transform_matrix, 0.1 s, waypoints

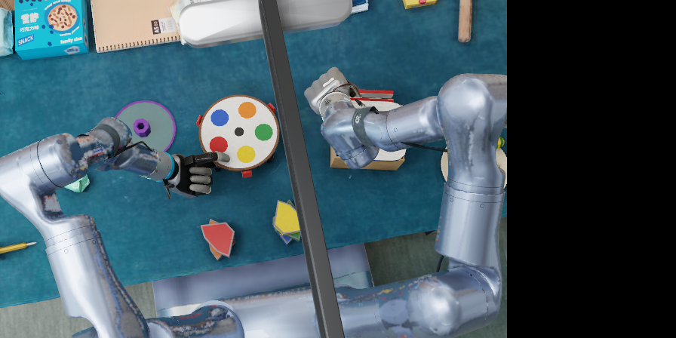R 379 -186 167, -36 -24 -90, 88 24 -42, 32, tips -10 101 120, -23 125 146, -30 85 92, -45 83 82, -60 78 70. L 353 40 107, 25 -97 0, 2 0 -100, 6, tips -4 97 106, 16 105 139, 19 66 66, 34 65 59, 50 71 53. Camera -5 43 1221, 28 -4 -96, -15 -99 0
right matrix: -0.313 0.877 -0.365 0.379 0.942 0.237 -0.238 -0.186 -0.122 -0.418 -0.900 0.167; gripper: 0.032; thumb: -0.010 0.101 0.120; index: -0.023 0.125 0.146; middle: -0.030 0.085 0.092; ring: -0.045 0.083 0.082; little: -0.060 0.078 0.070
left matrix: -0.969 0.017 0.247 0.353 -0.247 0.004 -0.969 0.040 -0.018 -1.000 0.000 0.107; gripper: 0.006; thumb: -0.004 0.097 0.106; index: 0.016 0.105 0.139; middle: 0.019 0.066 0.066; ring: 0.034 0.065 0.059; little: 0.050 0.071 0.053

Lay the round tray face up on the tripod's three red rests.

right matrix: -0.313 0.877 -0.364 0.379 0.942 0.236 -0.240 -0.186 -0.125 -0.418 -0.900 0.167; gripper: 0.037; thumb: -0.010 0.102 0.119; index: -0.023 0.123 0.146
left matrix: -0.969 0.019 0.247 0.353 -0.247 0.004 -0.969 0.040 -0.020 -1.000 0.001 0.107; gripper: 0.031; thumb: -0.003 0.094 0.113; index: 0.016 0.114 0.142
